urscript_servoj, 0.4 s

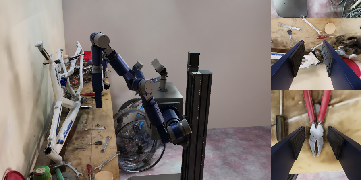R joints -112 -12 147 -87 105 110 24, 465 -580 18, 24 10 -97, -22 -96 -15, 42. L joints -67 84 125 -13 -15 -143 23, 439 391 329, 0 0 -100, 0 100 0, 33. Torso joints 385. Base. Head 0 42. Camera 403 1658 855, -10 -93 -34, -99 11 0
servoj([-1.9485, -0.2054, 2.5706, -1.5260, 1.8365, 1.9285, 0.4222]) # right
rq_move(132) # right
servoj([-1.1643, 1.4708, 2.1837, -0.2285, -0.2558, -2.5019, 0.3994]) # left
rq_move(158) # left
set_torso([0.385])
set_base([0.000, 0.000, 0.0000])
set_head([0.0000, 0.7309])

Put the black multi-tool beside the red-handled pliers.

servoj([-1.9340, -0.2057, 2.5721, -1.5183, 1.8406, 1.9505, 0.4215]) # right
rq_move(137) # right
rq_move(162) # left
set_base([0.000, 0.000, -0.0001])
set_head([0.0000, 0.7297])
